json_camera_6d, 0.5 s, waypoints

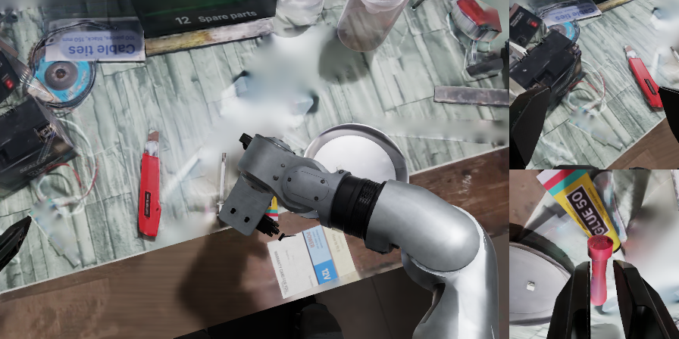R 26 2 677, 6 6 100, -83 -55 8, 15. L -294 47 522, 30 -59 75, 94 33 -11, 82. Camera 713, 1 -22 -98
{"right": {"position": [0.026, 0.002, 0.677], "rotation": [-0.556, 0.831, -0.012, -0.829, -0.554, 0.082], "gripper": 0.015}, "left": {"position": [-0.294, 0.047, 0.522], "rotation": [0.181, -0.734, -0.655, 0.937, 0.330, -0.112], "gripper": 0.082}}

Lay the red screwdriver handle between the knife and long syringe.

{"right": {"position": [-0.053, 0.011, 0.677], "rotation": [-0.224, 0.975, -0.008, -0.974, -0.224, -0.026], "gripper": 0.000}, "left": {"position": [-0.294, 0.047, 0.522], "rotation": [0.181, -0.734, -0.654, 0.938, 0.329, -0.110], "gripper": 0.082}}
